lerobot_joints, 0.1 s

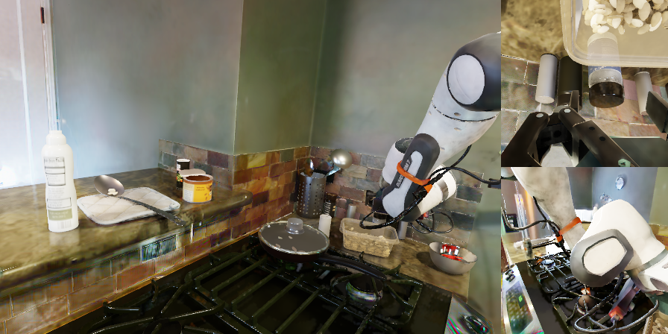R joints -11 27 -42 -124 -18 184 44, 446 -555 123, 23 -62 -75, 94 35 1, 68. Camera 225 481 447, 61 -77 -21, -77 -63 8
{"j1.pos": -10.9, "j2.pos": 27.0, "j3.pos": -42.2, "j4.pos": -123.6, "j5.pos": -17.9, "j6.pos": 184.1, "j7.pos": 43.8, "grip.pos": 78}

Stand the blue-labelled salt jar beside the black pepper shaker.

{"j1.pos": -17.8, "j2.pos": 33.8, "j3.pos": -36.6, "j4.pos": -116.9, "j5.pos": -16.6, "j6.pos": 185.3, "j7.pos": 43.6, "grip.pos": 77}
